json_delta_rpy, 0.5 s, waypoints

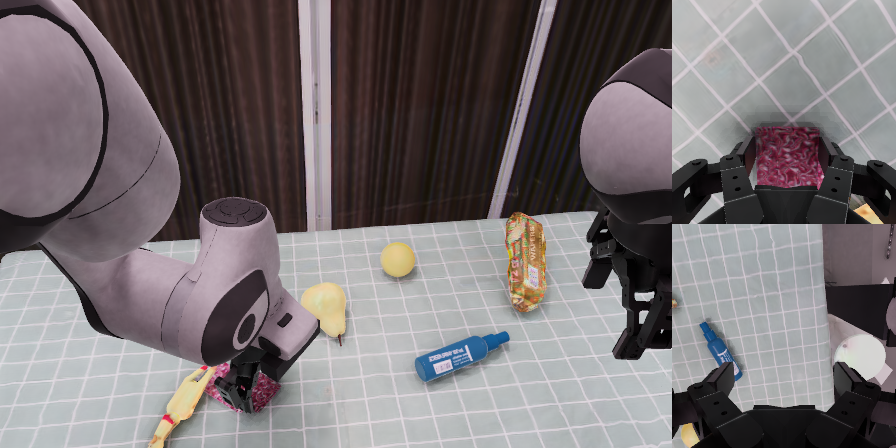R 324 -248 294, -1 2 -100, -100 3 1, 85. L 414 139 24, -2 1 -100, -84 54 2, 54. Camera -32 27 718, 76 0 -65, 0 -100 0

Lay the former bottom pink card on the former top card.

{"left": {"position": {"x": 2.6, "y": 17.6, "z": 0.0}, "rotation": {"roll": -0.4, "pitch": -0.6, "yaw": -2.5}}}
